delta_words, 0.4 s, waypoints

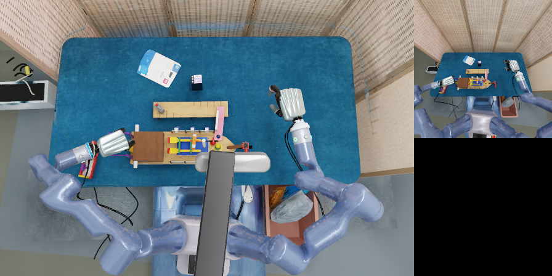R 229 1092 321, -63 74 22, -18 -42 89, 29, tips -33 83 130, -32 134 132, -28 83 92, -42 84 79, -72 98 93. L -340 1254 193, 6 99 12, 97 -9 23, 35, tips 18 78 125, 15 135 127, 15 85 84, 29 85 71, 58 99 87. Camera 1422, 0 99 17, 100 0 0

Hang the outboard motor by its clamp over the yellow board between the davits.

R right 1 down 1 open 4t501502499i500499500l500500500 L right 6 down 4 tipaway 0 close 35t500500500i500500500
